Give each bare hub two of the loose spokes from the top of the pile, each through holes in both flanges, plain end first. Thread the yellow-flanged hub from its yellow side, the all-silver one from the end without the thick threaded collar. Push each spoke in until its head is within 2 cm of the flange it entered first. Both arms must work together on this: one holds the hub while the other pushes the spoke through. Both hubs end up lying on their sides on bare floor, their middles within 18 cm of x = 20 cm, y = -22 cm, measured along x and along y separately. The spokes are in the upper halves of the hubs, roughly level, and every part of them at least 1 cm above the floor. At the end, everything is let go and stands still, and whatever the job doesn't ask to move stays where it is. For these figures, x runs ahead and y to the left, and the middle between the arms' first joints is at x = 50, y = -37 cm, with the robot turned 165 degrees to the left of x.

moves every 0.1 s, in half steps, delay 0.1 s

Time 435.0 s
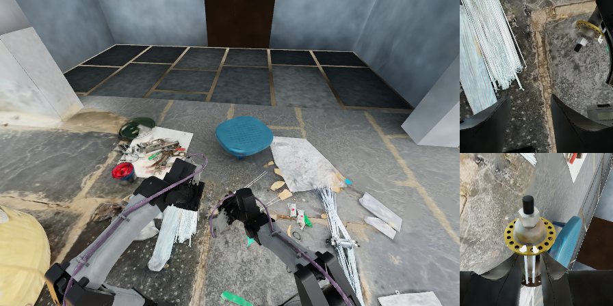C545 R491680357438554557466416542017 L459662341518586549597493476044

R473506518492494480490 L402546507496470510500
R473500518496494487490 L431534498497480508500
R474502517494494486490 L432536497497484508500
R476508515490494484490 L428540501497488508500
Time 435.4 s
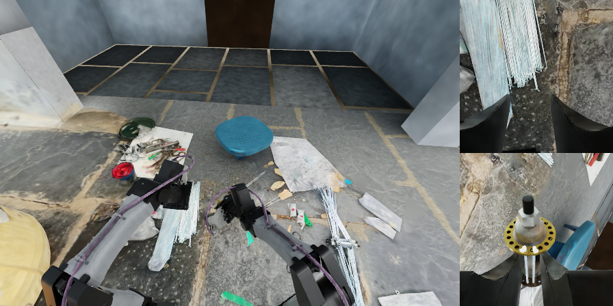C545 R490682358444564553458423549017 L448667343509587549599495490044

R473512515487494482490 L409548503494486508500
R473506515493494487490 L436538496494494508500
R473506515494494486490 L439538493494498506500
R474510514490494484490 L436542496496502504500
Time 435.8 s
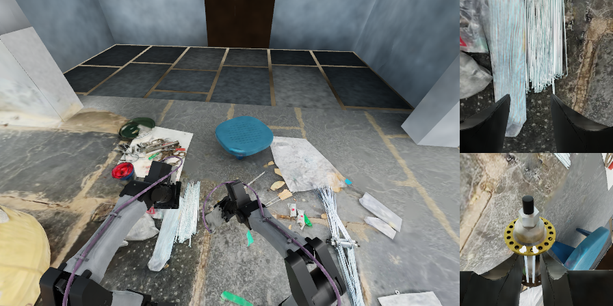C545 R489685359450573547452432555017 L436671346503587549600497499044

R474516514487494482490 L421550497494500506500
R476510515493494487490 L445540490494502506500
R476514515489494483490 L475528486494506503500
R476522513482494476490 L493520484494506503500
